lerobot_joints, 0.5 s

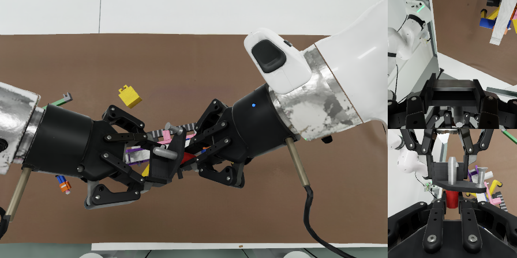R joints 13 6 10 -87 49 90 -61, 451 8 425, -36 69 -63, 90 7 -43, 21. L joints -5 -7 -16 -101 -52 92 -119, 442 54 431, -24 -74 -63, 90 7 -43, 55. Camera 462 0 748, 11 0 -99, 0 -100 0
{"right_j1.pos": 12.7, "right_j2.pos": 5.8, "right_j3.pos": 9.9, "right_j4.pos": -87.0, "right_j5.pos": 48.8, "right_j6.pos": 89.9, "right_j7.pos": -61.0, "right_grip.pos": 24, "left_j1.pos": -5.2, "left_j2.pos": -7.4, "left_j3.pos": -16.2, "left_j4.pos": -100.8, "left_j5.pos": -52.1, "left_j6.pos": 92.3, "left_j7.pos": -119.0, "left_grip.pos": 63}

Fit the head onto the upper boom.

{"right_j1.pos": 12.7, "right_j2.pos": 5.8, "right_j3.pos": 9.9, "right_j4.pos": -87.0, "right_j5.pos": 48.8, "right_j6.pos": 89.9, "right_j7.pos": -60.8, "right_grip.pos": 40, "left_j1.pos": -5.2, "left_j2.pos": -7.0, "left_j3.pos": -16.2, "left_j4.pos": -100.3, "left_j5.pos": -52.1, "left_j6.pos": 91.9, "left_j7.pos": -119.3, "left_grip.pos": 18}
